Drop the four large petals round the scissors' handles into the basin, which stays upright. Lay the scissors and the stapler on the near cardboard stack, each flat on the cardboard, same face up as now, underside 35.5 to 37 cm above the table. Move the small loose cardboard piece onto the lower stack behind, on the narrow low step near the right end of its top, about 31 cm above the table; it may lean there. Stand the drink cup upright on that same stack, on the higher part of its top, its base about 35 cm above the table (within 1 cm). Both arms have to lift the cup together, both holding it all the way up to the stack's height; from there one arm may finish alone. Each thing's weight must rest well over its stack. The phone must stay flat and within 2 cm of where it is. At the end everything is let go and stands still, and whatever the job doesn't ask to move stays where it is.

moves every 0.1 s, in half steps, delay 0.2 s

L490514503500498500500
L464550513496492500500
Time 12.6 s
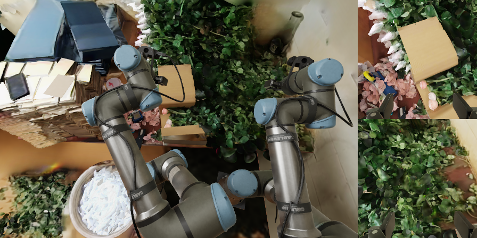C561 R609666379511587547597502475087 L473666391513587547596500473088

L427604521492482502500
L396656522488474502500
L379696507485466501500
L376720485484464500500
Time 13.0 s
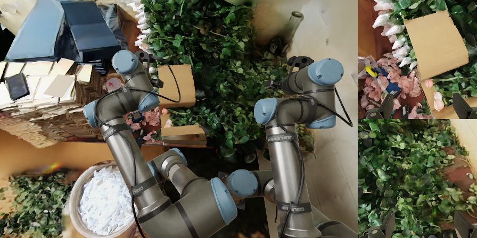C561 R609666379511587547597502475087 L465678394509589545598500479088

L386730457482462501500
L404724436482462501500
L430704422484464500500
L454672420486468499500
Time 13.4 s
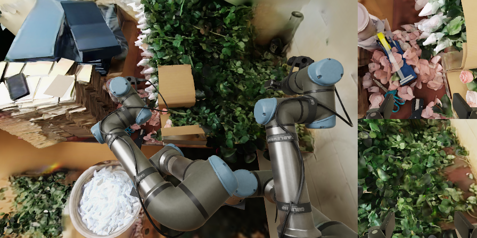C561 R609666379511587547597502475087 L443718390500593536600500502088

L475630429490476499500
L488580452493486499500
L497534479497494499500
L500508496
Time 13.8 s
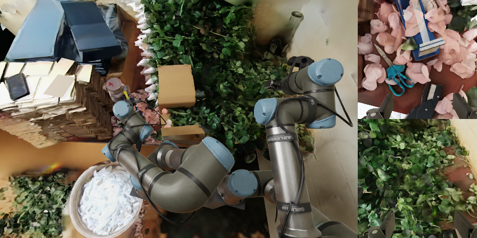C561 R609666379511587547597502475087 L435747376494596528598500521088

hold
hold
hold
L498508508497500499478
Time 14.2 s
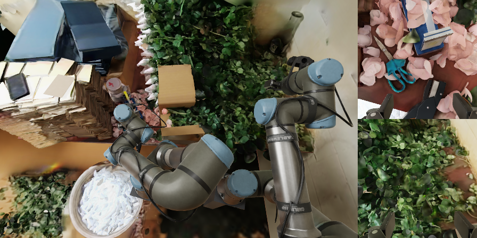C561 R609666379511587547597502475087 L435750375494596527598500522088

L495516516495500498478
L495524523493500499480
L495524523493500499500
L496520518
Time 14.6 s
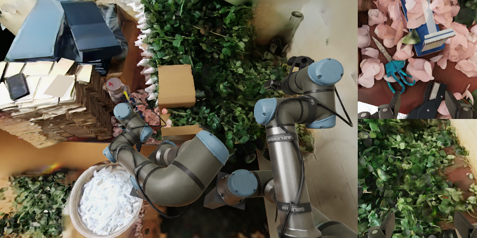C561 R609666379511587547597502475087 L435752376495597525598500522068

L494518519495500498500
L494518519495500498500
L495522523492500498500
L496522523493500499500
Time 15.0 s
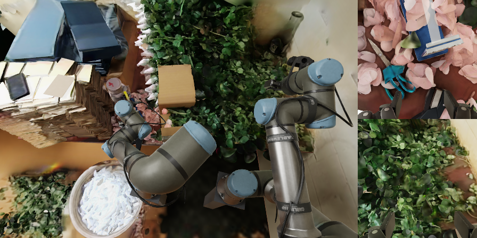C561 R609666379511587547597502475087 L434756380495598521598500522067

L497520520495500498500
L498522513
L498526508
L498532505
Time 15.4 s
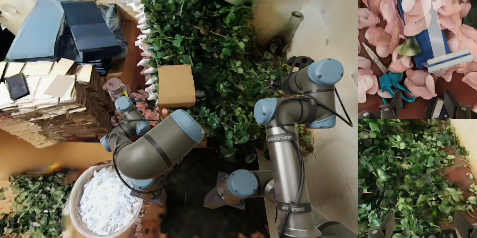C561 R609666379511587547597502475087 L433760383496598517598500522067

L498532505
L500532504
L500528504
L500528504
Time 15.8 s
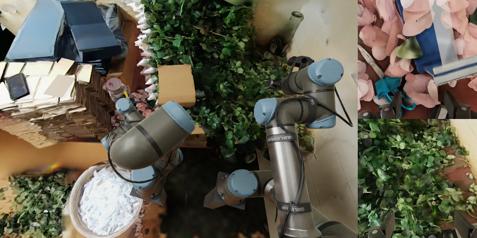C561 R609666379511587547597502475087 L433765385496598517598500522067

L500518504
L501510502500500500460
L502502499500500500460
L500500500500500500460
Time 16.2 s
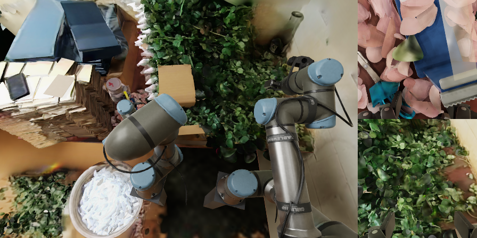C561 R609666379511587547597502475087 L432769385496598517598500522066

L500500500500500500460
L500500500500500500460
L500500500500500500460
hold
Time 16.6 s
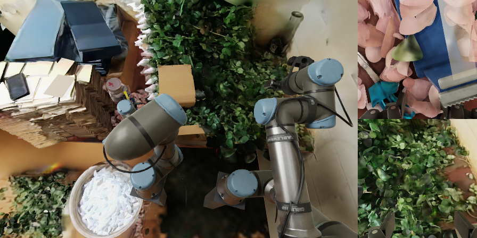C561 R609666379511587547597502475087 L433770385496598517598500522055

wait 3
L499488498
L501476497
L501466497
L501466497
L499466498
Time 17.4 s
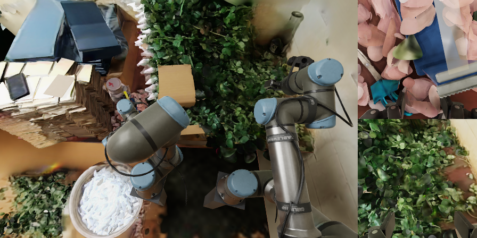C561 R609666379511587547597502475087 L433767385497599517598500522055

L498464496
L499474498
L500486500
hold
